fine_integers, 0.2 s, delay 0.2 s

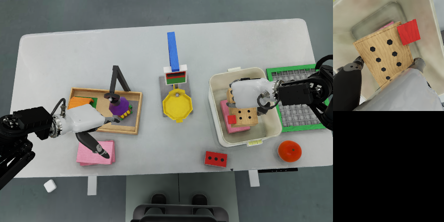R 432 -217 74, 15 -6 -99, 31 95 -1, 82, tips 54 70 228, 61 175 217, 11 109 168, -6 123 161, -22 138 155. L 298 211 133, -34 -35 -87, 94 -16 -30, 91, tips -67 62 229, -74 178 214, -16 105 170, 1 120 164, 17 134 159. Camera 160 -10 869, 29 5 -96, 1 -100 -5
43207,-21702,7355,4717,29464,-522,8203,5352,6995,22753,6097,17472,21702,1081,10921,16788,-578,12343,16109,-2240,13769,15536,29761,21124,13304,22315,20187,-7807,9141,-6671,6191,22855,-7423,17757,21435,-1567,10519,16996,84,12018,16431,1748,13416,15860

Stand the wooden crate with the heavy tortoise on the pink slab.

43498,-21785,5686,4601,29660,-586,6537,5385,6965,22746,6127,17497,21678,1080,10921,16788,-578,12343,16109,-2238,13768,15530,29760,21118,13315,22314,20167,-7812,9370,-6610,6209,22871,-7377,17725,21484,-1572,10519,16985,84,12018,16431,1748,13416,15860
